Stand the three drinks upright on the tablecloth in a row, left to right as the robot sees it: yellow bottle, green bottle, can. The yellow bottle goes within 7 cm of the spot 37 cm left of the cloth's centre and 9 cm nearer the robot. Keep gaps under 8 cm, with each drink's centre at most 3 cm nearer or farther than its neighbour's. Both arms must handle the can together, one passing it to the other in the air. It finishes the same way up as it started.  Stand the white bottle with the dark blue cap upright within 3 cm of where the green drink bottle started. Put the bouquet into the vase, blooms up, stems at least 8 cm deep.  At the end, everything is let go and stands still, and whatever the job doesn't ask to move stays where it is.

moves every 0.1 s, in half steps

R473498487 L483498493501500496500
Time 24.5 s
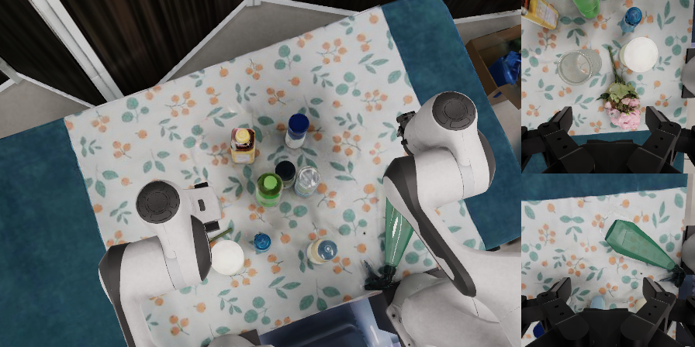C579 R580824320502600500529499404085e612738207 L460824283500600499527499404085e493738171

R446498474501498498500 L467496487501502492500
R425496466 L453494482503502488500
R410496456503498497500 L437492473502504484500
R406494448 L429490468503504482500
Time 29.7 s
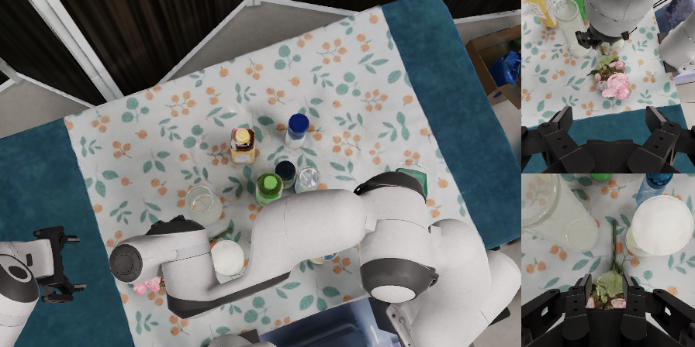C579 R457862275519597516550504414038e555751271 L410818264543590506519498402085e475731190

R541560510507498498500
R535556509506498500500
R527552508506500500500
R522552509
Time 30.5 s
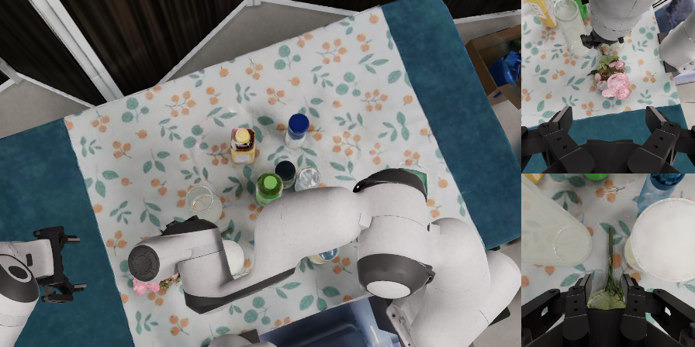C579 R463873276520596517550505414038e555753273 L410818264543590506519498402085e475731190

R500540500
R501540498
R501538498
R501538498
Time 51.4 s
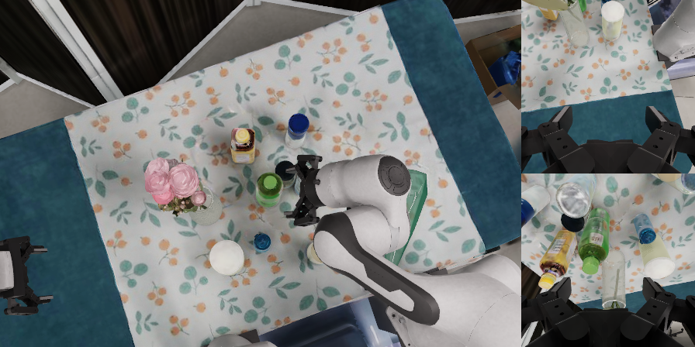C579 R515829301451587505494502400085e617736213 L396811258543590506519498402085e471731198

R547502555500488455500
R532518549500486457500
R520536547498484456500
R513548548496482455500
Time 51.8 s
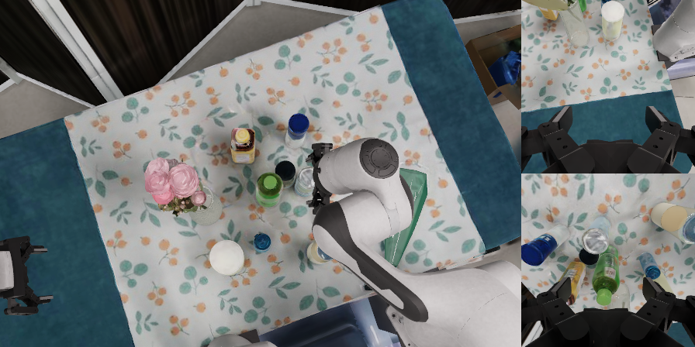C579 R529831307477597505501505400085e609735212 L396811258543590506519498402085e471731198

R505560547493484458500
R498562544492486467500
R490556537491488473500
R480538529491490484500
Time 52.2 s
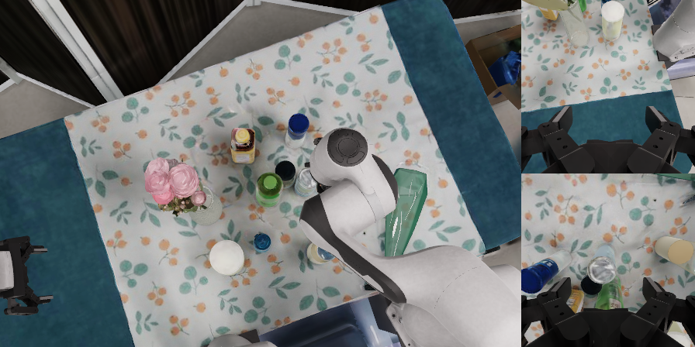C579 R534840312497600502507503400085e601732220 L396811258543590506519498402085e471731198

R472530521494492493500
R467526517496494499500
R468526515
R468526515
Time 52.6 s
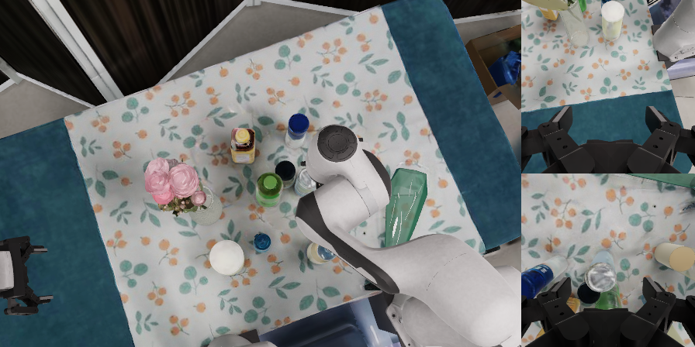C579 R534844312501600500509500400085e599731225 L396811258543590506519498402085e471731198

R467526517
R469526518499496502500
R472528517
R472530517
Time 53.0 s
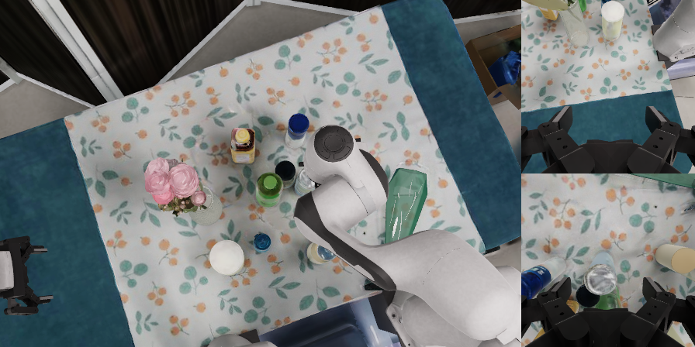C579 R534846312502600500509500400085e598731227 L396811258543590506519498402085e471731198

R470524516
R470520516
R472514517500498504500
R473510515502498505500
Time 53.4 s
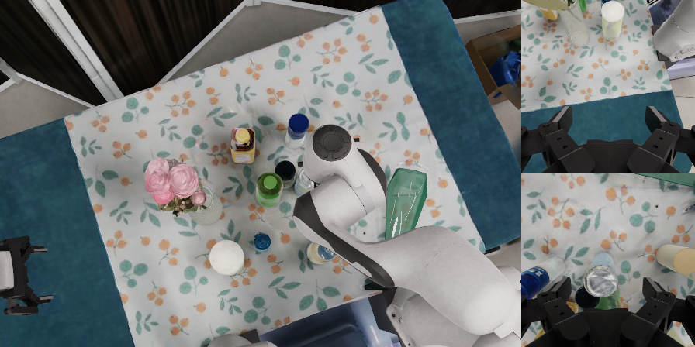C579 R534848312502600499509499400085e597731229 L396811258543590506519498402085e471731198

R473510515502496505500
R471510514502496505500
R473510515500496504500
R473510515500496504500
R473510515500496504500
R473510515500498504500
R471510514500498506500
R474508511
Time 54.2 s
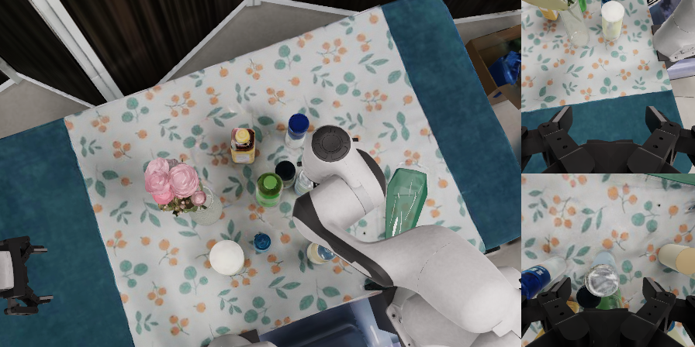C579 R534849313502600500510500400085e596731229 L396811258543590506519498402085e471731198

R476506512
R477504510
R477502510
R477502510
R477502510
R477502510
R477502510
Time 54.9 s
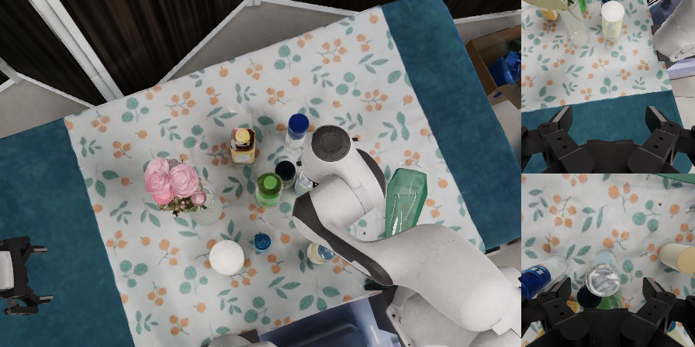C579 R533849313502600500510500400085e596730230 L396811258543590506519498402085e471731198

R477502508
R483502506
R488502504
R493500502
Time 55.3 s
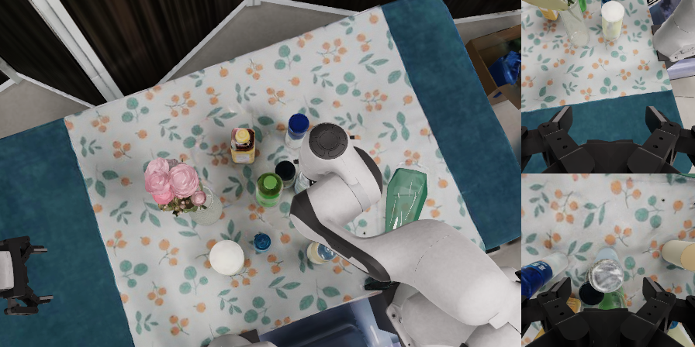C579 R531850314501600500510500401085e595730232 L396811258543590506519498402085e471731198

R494498500
R494498500
R494498500
R496518500
R495538502
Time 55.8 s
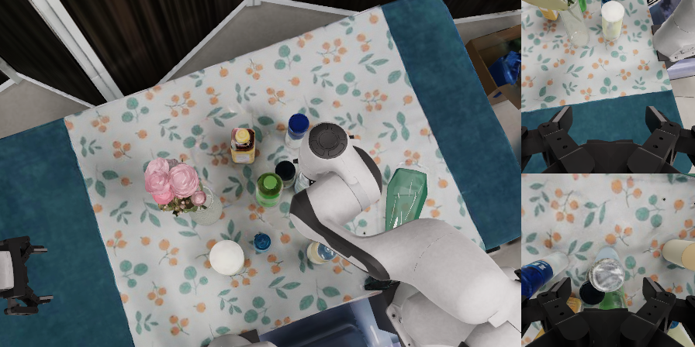C579 R531850315500600500510500401085e595730233 L396811258543590506519498402085e471731198

R497558501 L529498503500500496500
R501572498 L557494503502502490500
R505568498 L584490505503502486500
R508558497 L598486507504500484500
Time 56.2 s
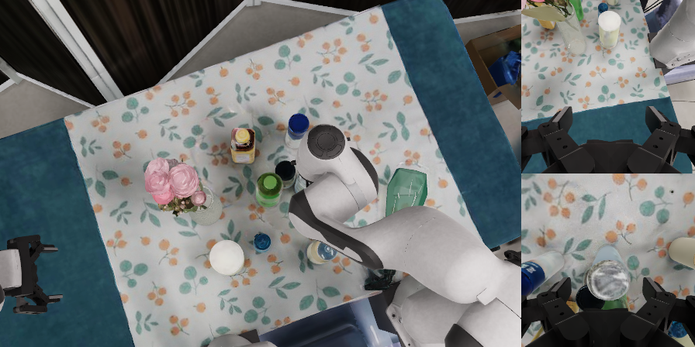C579 R530859315499600499510499401085e592730240 L403811258547588505517496401085e472731195

R507548498 L605486507506498485500
R507530498 L607484506507498483500
R509516499 L607486506507498481500
R510506497 L607486508507498481500
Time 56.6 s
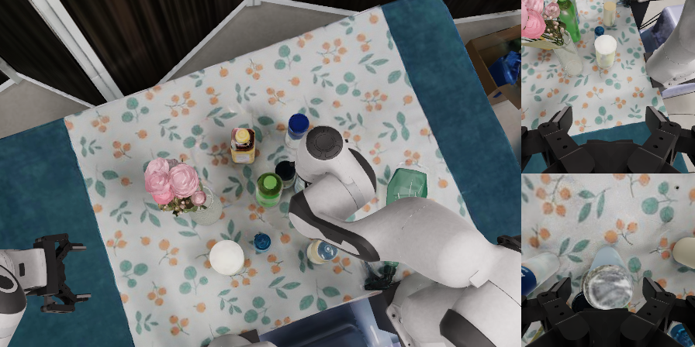C579 R530864315499600498510498401085e591730245 L418808259554584505515496401085e477732186

R512502498505500498460 L606488509507498481500
R509500499505500498460 L605488511507498481500
R512500498505500498460 L604486513507498481500
R512502498503500497460 L605486518505498481500
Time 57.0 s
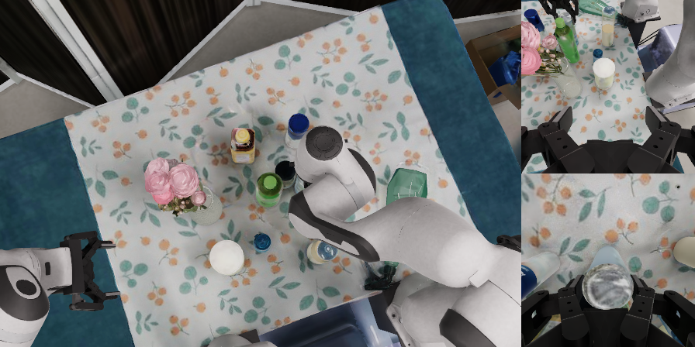C579 R529864315499600498511498401053e591730245 L433806260561579506514497401085e481734179

R512502498503500497460 L603486521505496481500
R513502499503500497460 L603486523505498481500
R513502499503500497460 L600486529506498479500
R513502499503500497460 L599484533506498479500
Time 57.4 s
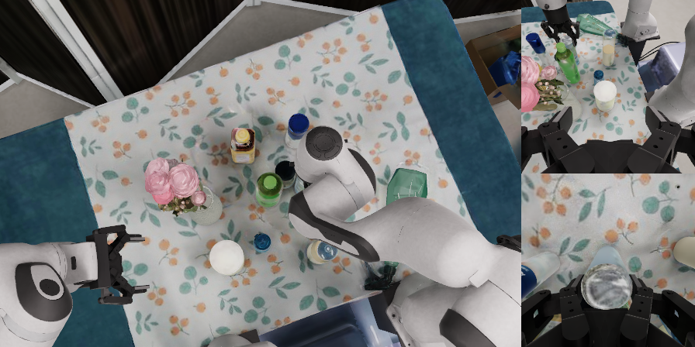C579 R529864315499600498511498401052e591730245 L447804264567574507513497401085e484735174

R513502499 L598484536506498479500
R519482495 L596484544504498480500
R527464491 L594482550504500480500
R533446487 L591484553505500481500
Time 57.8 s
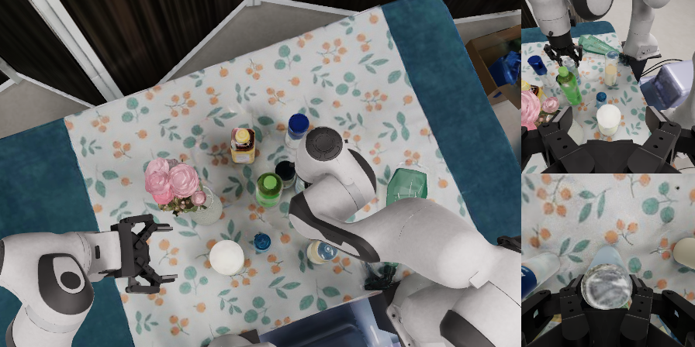C579 R530864315499600498511498401052e591730243 L461802269574567507512497401085e485736172

R540422479 L586484560505498481500
R541400473 L585486563505498481500
R540388464 L582486565505498483500
R534384453502496505490 L581488566505498483500
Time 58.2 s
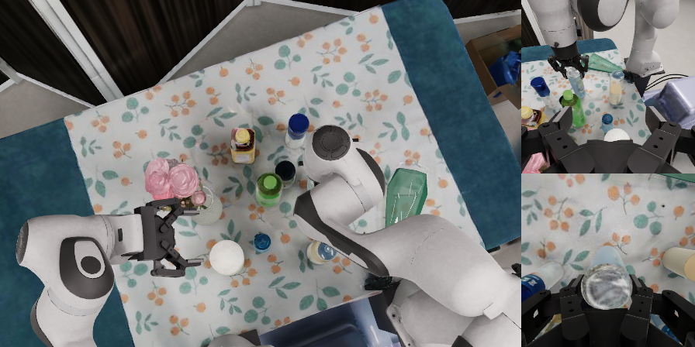C579 R536854313503600499509499400052e595730232 L474799277580560508511499401085e483736172

R529384443502496507490 L579488568505498483500
R525388437502496507490 L579490568503496482500
R515416446501496509490 L554494554501496486500
R506416446500494511490 L555502552501496487500
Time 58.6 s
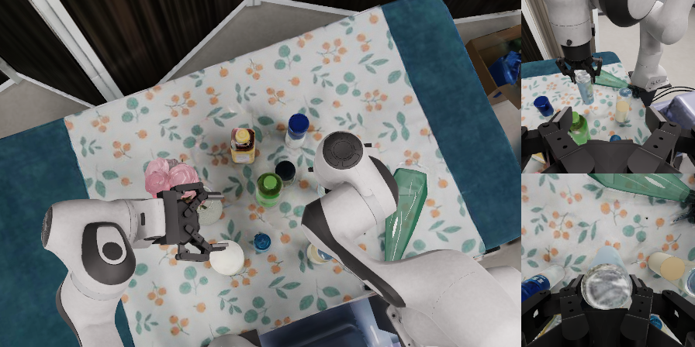C579 R540841308505600501508501400052e601733217 L485797283583555508510500400085e482736173

R500412446498494510490 L560506554501496486500
R497402443496494511490 L572508558501498486500
R492416454496494511490 L556510548500498489500
R478406457496494511490 L560520543499498491500
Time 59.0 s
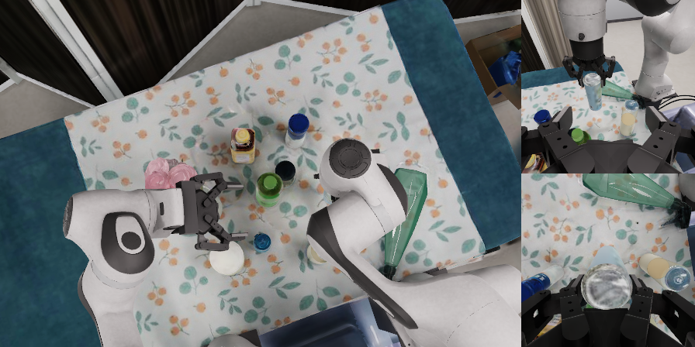C579 R542832304506600502508501400052e605736209 L494797288586551509510501400085e481735174

R467400457495494513490 L566526541499496491500
R460390454495494513490 L576532541499496491500
R462410459495494513490 L560528534498496493500
R456408463496496511490 L554530528498498495500
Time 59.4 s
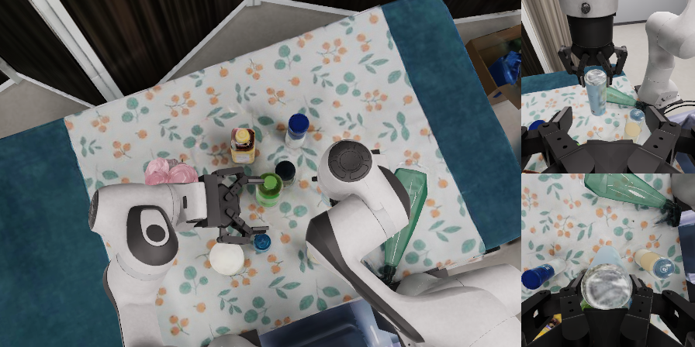C579 R539820302505600503510502401052e607739205 L505801291587549508509501400085e481735175

R452412464494498510490 L544526526500496496500
R449412465492498510490 L539524526500496496500
R449416465492498510490 L538524524
R457434468492496510490 L528518522
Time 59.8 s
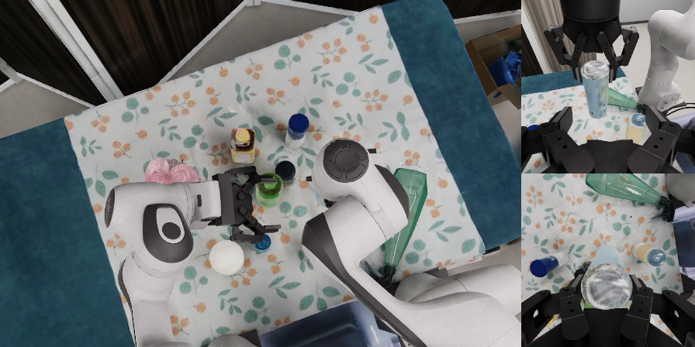C579 R536811300504600503509503400052e608739204 L511804292587549508509500400085e481735176

R458446471493496508490 L516512519
R460454471493496508490 L507508520
R460456471491498507490 L505506521
R460458471491498507490 L505504521
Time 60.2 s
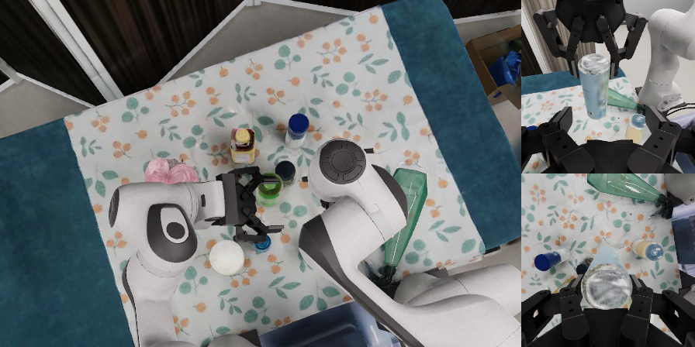C579 R533807300503600504509504400052e608739204 L512804292587549508509500400085e481735176

R462460472491496507490 L505504521
R463462475491496507490 L505504521
R463462475491496507490 L505504521
R465462473491496507490 L505504521
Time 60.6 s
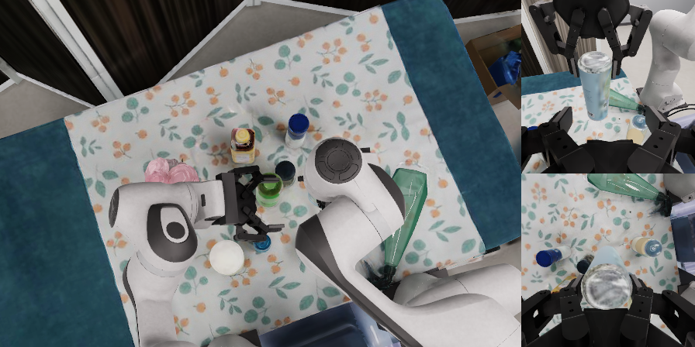C579 R531804299503600504509504401052e607738205 L512804293587548509510500401085e481735176

R467466474491496507490 L504506517
R472470474491496507490 L502506512
R473474475491496507490 L499502508
R476476473491498505490 L496498505
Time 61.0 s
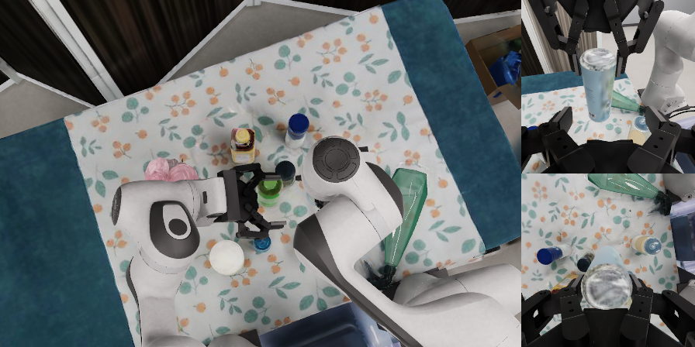C579 R530803299503600504509503401052e607738206 L513805294587548509511499401085e480734178

R478478474491498505490 L496496505
R478478474491496505490 L496496505
R478476474491496507490 L496496505
R477476476491496507490 L496496505
R477476476491496507490 L496496505
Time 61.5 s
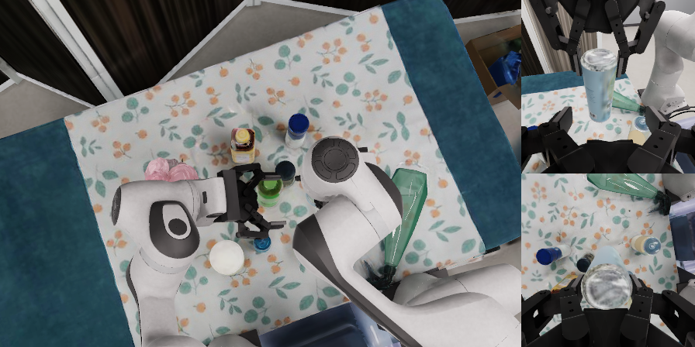C579 R530803299503600503509503400052e607738206 L512805294587548509511499401085e480734178

R477476476491496507490 L517506507
R479476477491496507490 L539516509
R479476477491496507490 L563530510
R480478479493496506490 L573540505
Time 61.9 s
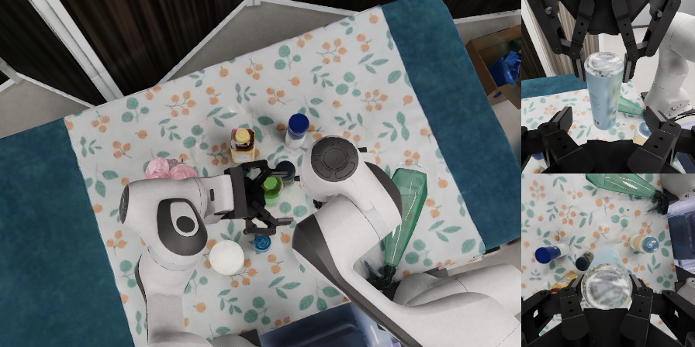C579 R529802298503600503509502400052e607738206 L518806296588546510512500401085e479734179

R482482480493496506490 L558536499
R484486481493496506490 L548534498
R484486481493496506490 L537528499
R486486482493496506490 L532524500
